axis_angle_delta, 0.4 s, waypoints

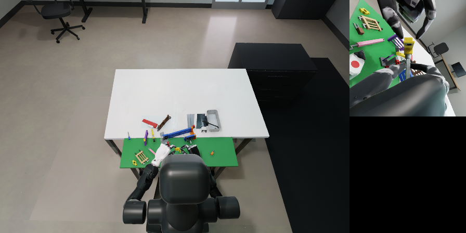R 389 -33 149, 52 83 -20, 58 -17 79, 6, tips 3 97 164, 2 126 182, -10 96 122, -27 101 119, -48 106 117. L 374 9 174, 41 -77 -48, 59 -18 79, 22, tips -4 103 163, -3 146 172, 7 110 114, 24 113 115, 42 111 114. Camera -88 40 1249, 56 -3 -83, -4 -100 1

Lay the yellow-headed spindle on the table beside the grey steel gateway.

right position: 0.0 0.0 0.0; rotation: 0.01 0.73 -0.68 0.1; gripper: 0.0; thumb: 0.0 0.0 0.0; index: 0.0 0.0 0.0
left position: 0.5 -1.0 -0.6; rotation: 0.75 0.50 0.43 0.9; gripper: 2.9; thumb: 0.0 0.0 0.0; index: 0.0 0.0 0.0
